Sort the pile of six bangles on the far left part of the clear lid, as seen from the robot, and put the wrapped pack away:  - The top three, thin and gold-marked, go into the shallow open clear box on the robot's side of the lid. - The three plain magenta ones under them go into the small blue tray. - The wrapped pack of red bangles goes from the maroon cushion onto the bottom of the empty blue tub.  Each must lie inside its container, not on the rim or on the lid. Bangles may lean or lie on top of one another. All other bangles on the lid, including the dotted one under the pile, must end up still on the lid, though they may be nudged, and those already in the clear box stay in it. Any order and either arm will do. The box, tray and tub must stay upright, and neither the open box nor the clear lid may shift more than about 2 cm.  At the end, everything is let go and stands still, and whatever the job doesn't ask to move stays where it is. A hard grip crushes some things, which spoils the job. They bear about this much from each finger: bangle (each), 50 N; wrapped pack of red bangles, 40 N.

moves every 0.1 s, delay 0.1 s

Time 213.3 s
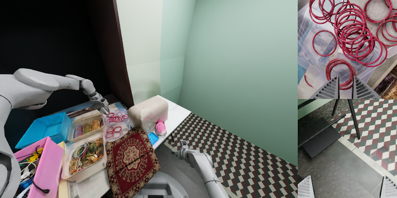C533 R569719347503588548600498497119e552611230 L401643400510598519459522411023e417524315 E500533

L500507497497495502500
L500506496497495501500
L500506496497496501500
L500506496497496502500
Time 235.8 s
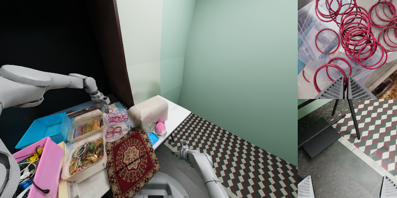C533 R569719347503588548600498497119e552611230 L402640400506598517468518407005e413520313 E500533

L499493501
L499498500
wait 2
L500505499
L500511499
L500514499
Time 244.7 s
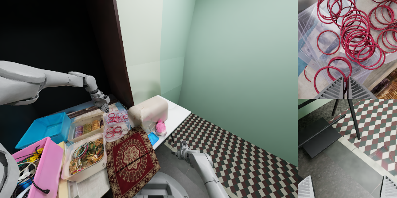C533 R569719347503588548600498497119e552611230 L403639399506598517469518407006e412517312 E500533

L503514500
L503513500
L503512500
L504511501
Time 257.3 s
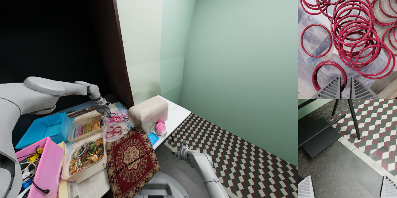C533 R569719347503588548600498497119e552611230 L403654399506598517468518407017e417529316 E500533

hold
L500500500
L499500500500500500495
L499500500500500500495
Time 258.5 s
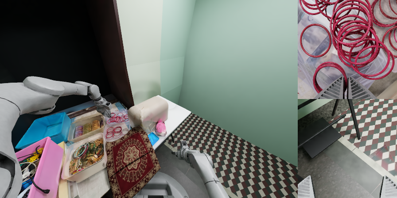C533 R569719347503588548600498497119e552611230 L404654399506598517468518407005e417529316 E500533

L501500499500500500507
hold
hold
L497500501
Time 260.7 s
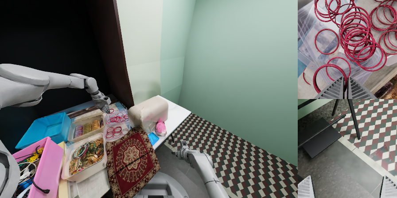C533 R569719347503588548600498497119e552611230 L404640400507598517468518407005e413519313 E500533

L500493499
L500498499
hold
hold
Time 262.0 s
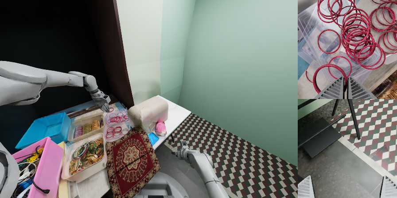C533 R569719347503588548600498497119e552611230 L404638399507598517469518407005e412516312 E500533

L514494498501492495500e491489491
L520492497501489494500e488486488
L524488496501488493500e486485486
L528487491500487492500e485485484
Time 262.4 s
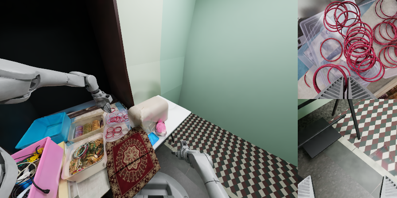C533 R569719347503588548600498497119e552611230 L411636397511598517481519404005e409513309 E500533

L531487485498486492500e484485482
L534487478497486491500e483485480
L536486470496486492500e483485477
L537484464494486493500e483486476
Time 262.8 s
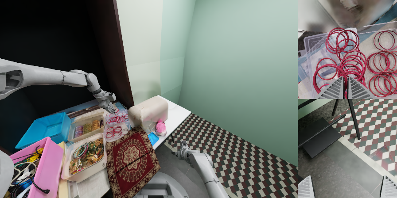C533 R569719347503588548600498497119e552611230 L425632388519597515502515401005e402507302 E500533

L538484457493488493500e483488475
L537485449492489494500e483490474
L535484444491490496500e484491474
L531484441491492498500e486493475
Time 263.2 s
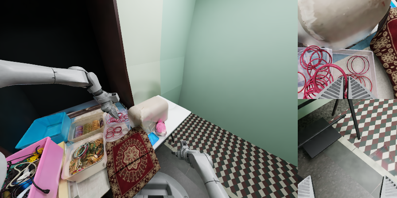C533 R569719347503588548600498497119e552611230 L440627368525597507519502402005e396503292 E500533

L527485441491494499500e487495476
L522486442492496500500e488497478
L518488444493497501500e490498480
L513489450494498501500e491499482
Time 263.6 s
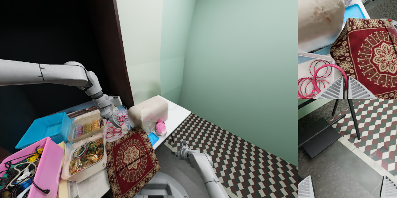C533 R569719347503588548600498497119e552611230 L450622343526597496527488404005e391501284 E500533

L508491460495498501500e493500486
L505493471496499501500e495500490
L502496483e497500494
L501497492e499500497
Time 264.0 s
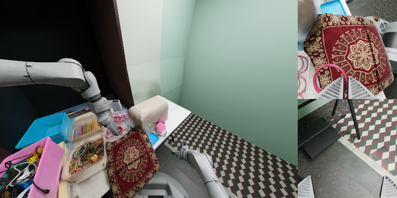C533 R569719347503588548600498497119e552611230 L453619328524596489528482406005e388501279 E500533

L501498498
hold
hold
hold
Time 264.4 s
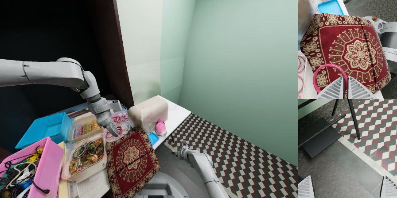C533 R569719347503588548600498497119e552611230 L453619326524596489528482406005e388500278 E500533

hold
Le502498503
L503500501500500501500e505494506
L507499504500501502500e510490513
L510501504499502502500e516485518
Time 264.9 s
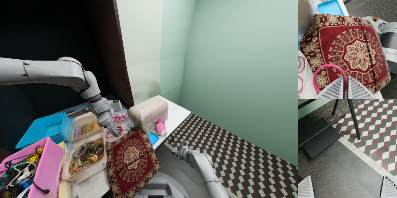C533 R569719347503588548600498497119e552611230 L454618327524597489529482406005e389499280 E500533

L513503503498503502500e521482522
L518502506498503502500e527479525
L522502507499503503500e533477528
L524504508500502504500e539477528
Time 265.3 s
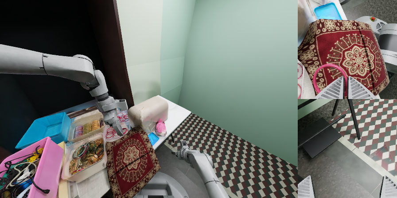C533 R569719347503588548600498497119e552611230 L461619328521597486527480406005e398492288 E500533

L527506508500501504500e545478528
L531507509500501505500e551479528
L534509511501501505500e557482526
L536512511502500505500e561485523
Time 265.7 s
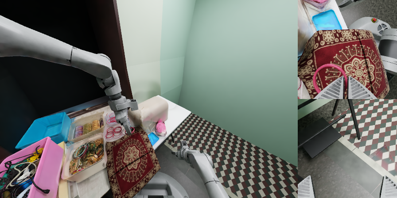C533 R569719347503588548600498497119e552611230 L473621330516598485527481406005e417483298 E500533

L537514512503499505500e563489519
L538515512504498506500e564493515
L537517511505497506500e565497510
L536519510505498506500e563501506
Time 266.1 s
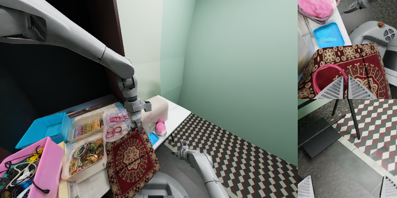C533 R569719347503588548600498497119e552611230 L489626334510599490532487406005e441479304 E500533

L534520510506498506500e561505502
L532521508506497505500e556507498
L528520507506497505500e551509496
L525518506506498504500e545510494
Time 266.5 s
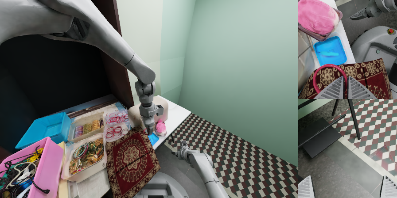C533 R569719347503588548600498497119e552611230 L503633336504600497538496407005e464480304 E500533

L521516504506498504500e538510493
L516513504505499503500e530509493
L512510503503499502500e522508495
L507506503e513505497
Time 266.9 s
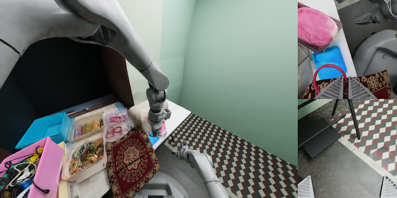C533 R569719347503588548600498497119e552611230 L511639337499600504540504409005e477484301 E500533

L502503503e506503499
L500501503
L501501503
L501501502
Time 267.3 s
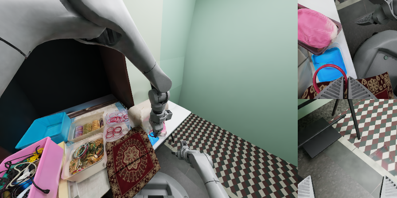C533 R569719347503588548600498497119e552611230 L512640337498600505541505409005e480485300 E500533

L501500502
hold
hold
L501506503501497500500
L502512504501493500500
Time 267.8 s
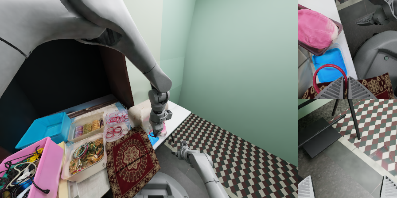C533 R569719347503588548600498497119e552611230 L512641338498600505542505409005e480485301 E500533

L502512504501494501500
L501512503500496500500e490514515
L500514503500496500500e486515518
L497516502499495500500
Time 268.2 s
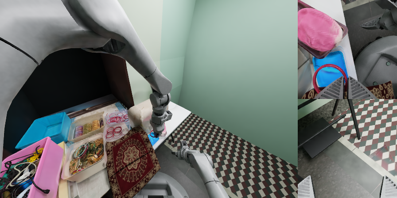C533 R569719347503588548600498497119e552611230 L513645340498600507549507413005e480489303 E500533

L499515501499496500500
L499515503500496501500
L500513503500496501500e493515511
L499513502e489515513
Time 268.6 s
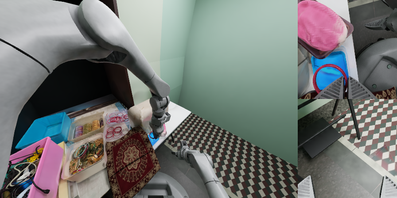C533 R569719347503588548600498497119e552611230 L513651341497600506554507416005e479495308 E500533

L495515501
L495516502
L496515503
L497515503
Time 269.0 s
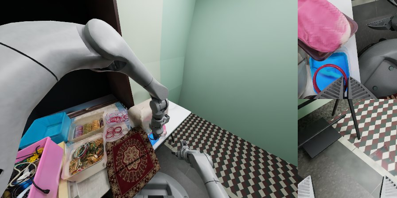C533 R569719347503588548600498497119e552611230 L512656342497600505555506417005e477501311 E500533

L498515503e492514509
L499512502e491513508
L496513501
L495514502
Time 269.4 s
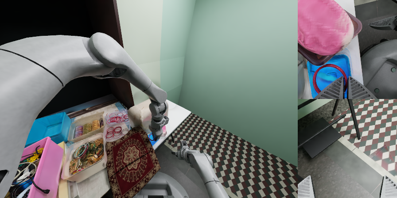C533 R569719347503588548600498497119e552611230 L512662344497600506555506417005e476506314 E500533

L495515503
L498511502
L500506500
Le495502503
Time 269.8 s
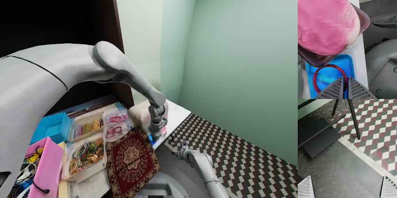C533 R569719347503588548600498497119e552611230 L511666344497600505556506417005e476509315 E500533

L500500501500501500514e495501502
L498500501
L498500500500500500496
L499500499500500500495
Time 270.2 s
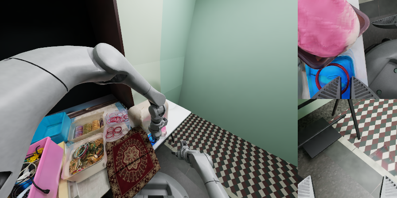C533 R569719347503588548600498497119e552611230 L511667345497600506555506417013e475510316 E500533

hold
hold
hold
hold
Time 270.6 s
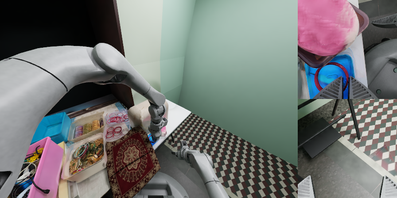C533 R569719347503588548600498497119e552611230 L511666344497600505555506417009e475510316 E500533

hold
L500494500
L500488499
L500484499
L500484499
L499484499
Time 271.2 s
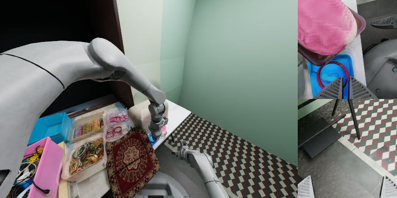C533 R569719347503588548600498497119e552611230 L511662344497600506555506417009e474507315 E500533

L499490499
L500490498
L502488495
L502485495
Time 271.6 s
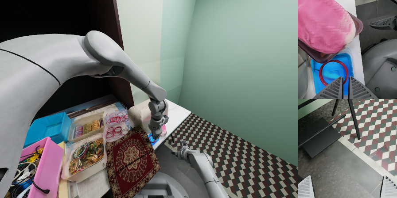C533 R569719347503588548600498497119e552611230 L512658344497600506555506417009e473503314 E500533

L501485496
L501485496
L502485495
L502484495
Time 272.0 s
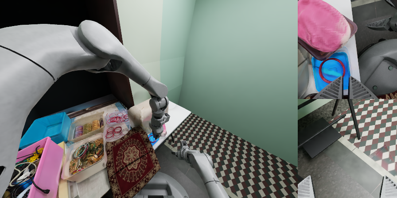C533 R569719347503588548600498497119e552611230 L513652342497600506555506417009e473499313 E500533

L501488497
L501488497
L502487495
L502485495
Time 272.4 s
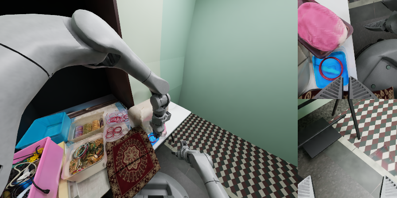C533 R569719347503588548600498497119e552611230 L514648340497600506555506417009e472495311 E500533

L502485495
L502485495
L500490497
L499496499
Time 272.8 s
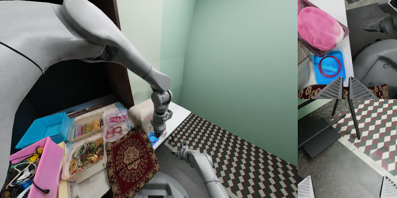C533 R569719347503588548600498497119e552611230 L515642339497600506555506417009e472492309 E500533

hold
hold
hold
hold
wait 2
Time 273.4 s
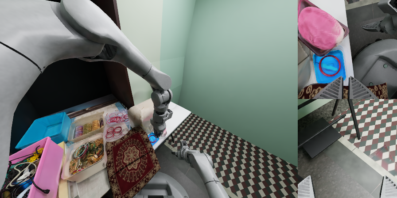C533 R569719347503588548600498497119e552611230 L515642339497600506555506417009e472491309 E500533

hold
hold
hold
hold
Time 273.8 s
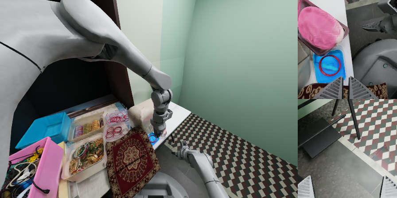C533 R569719347503588548600498497119e552611230 L515642339497600506555506417009e472491309 E500533

hold
hold
hold
hold
